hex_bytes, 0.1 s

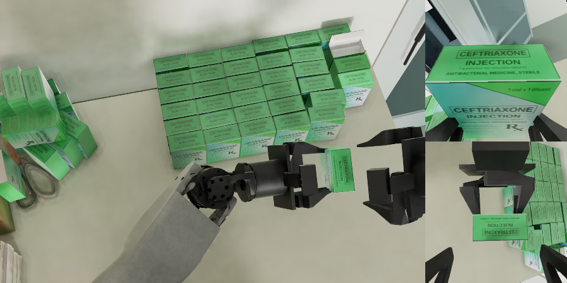R 231 740 265, -57 77 29, -10 -42 90, 83. L 192 827 304, 94 26 23, 11 40 -91, 59. Camera 1002, 0 92 39, 100 0 0

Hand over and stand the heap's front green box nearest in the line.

7FD81A85D7F47EE80A0FC8008008008008008005FD
